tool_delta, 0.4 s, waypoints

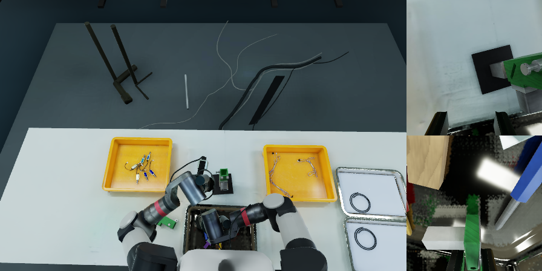R -11 1282 198, -14 94 31, -91 0 -41, 13. L -17 1133 333, 19 91 36, 97 -12 -21, 44. Camera 1309, -2 89 45, 100 2 0

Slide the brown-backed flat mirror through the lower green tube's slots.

R502501487499500500514 L500499501500500500501
